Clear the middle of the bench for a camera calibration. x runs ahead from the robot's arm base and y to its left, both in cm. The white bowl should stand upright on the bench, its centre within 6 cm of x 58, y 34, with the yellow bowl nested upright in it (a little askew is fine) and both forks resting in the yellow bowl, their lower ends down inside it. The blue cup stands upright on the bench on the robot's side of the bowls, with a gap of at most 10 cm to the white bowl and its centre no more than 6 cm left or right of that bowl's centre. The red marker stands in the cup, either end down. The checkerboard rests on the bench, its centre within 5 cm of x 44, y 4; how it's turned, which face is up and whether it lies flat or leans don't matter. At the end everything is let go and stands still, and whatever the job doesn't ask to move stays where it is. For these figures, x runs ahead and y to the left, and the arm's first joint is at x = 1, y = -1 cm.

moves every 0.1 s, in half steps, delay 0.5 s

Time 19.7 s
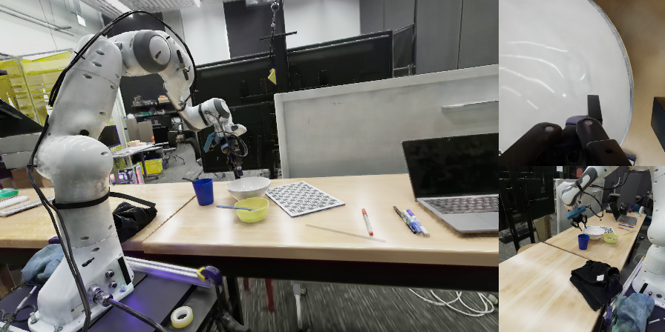C514 R483573501519587454462550578038e428457434

R506522498505504496500
R504518499505504496500
R504514502505504496500
R504514502505504496500
R504514502505504496500
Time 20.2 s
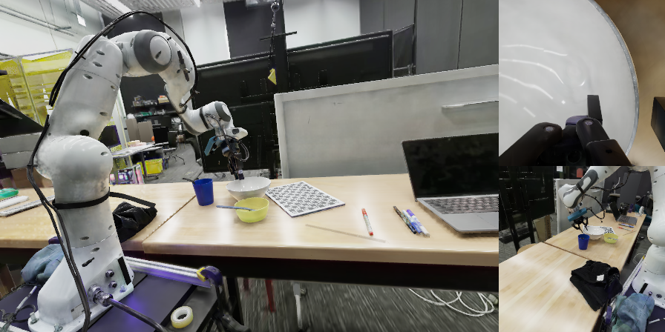C514 R483576499519587454462550578038e428457434

R503512500
R500508500
R500504500
hold
hold
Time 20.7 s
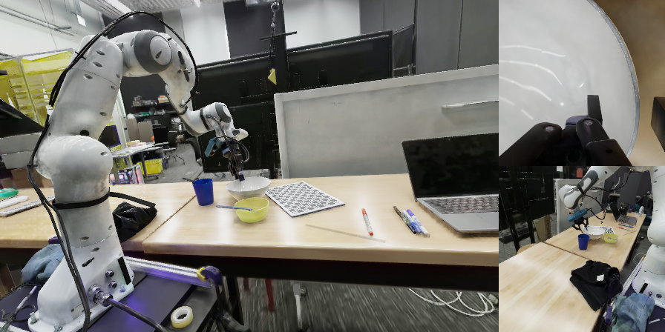C514 R484577499520587455463549579038e429458434

hold
hold
hold
hold
hold
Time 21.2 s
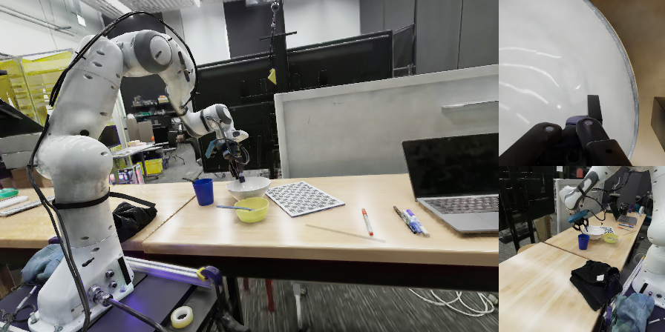C514 R484578499520587456464549580038e429458434

hold
R500498500500500500462
R500498500500500500462
R500498500500500500465
R500498500500500500476
R500498500500500500485
